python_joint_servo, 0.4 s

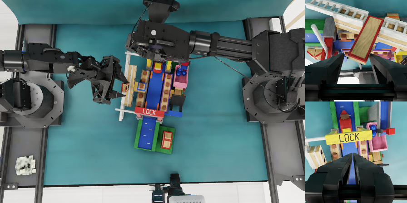R joints -8 28 -35 -16 106 97, 107 -17 239, 25 -18 -95, -30 -95 10, 0. L joints 9 -14 40 -18 36 -148, 22 108 154, -10 -50 -86, 98 -19 0, 43. Camera -164 7 800, 21 0 -98, -2 -100 0
right.servo_j([-0.131, 0.492, -0.617, -0.285, 1.843, 1.689])
right.gripper.move(0.000)
left.servo_j([0.163, -0.241, 0.696, -0.312, 0.628, -2.581])
left.gripper.move(0.043)

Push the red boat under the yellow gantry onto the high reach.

right.servo_j([-0.486, 0.699, -0.867, 0.291, 2.093, 1.506])
left.gripper.move(0.045)
